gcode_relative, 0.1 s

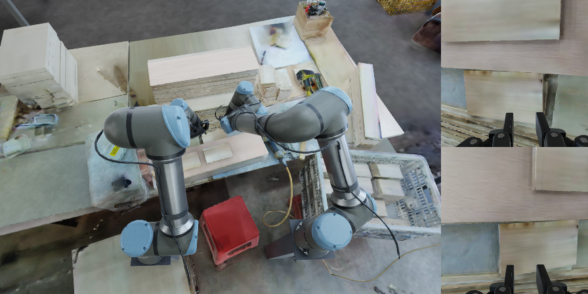R 620 -3 126, -8 28 -96, -29 91 30, 25. L 579 132 126, 9 -28 -95, -28 91 -30, 26. Camera -111 49 1242, 47 -1 -88, -3 -100 0

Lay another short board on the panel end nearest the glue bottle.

T1 G91 G1 X1.5 Y0.2 Z-10.2
T2 G91 G1 X1.9 Y-0.4 Z-10.3 A0.0 B0.0 C0.0 S25.3
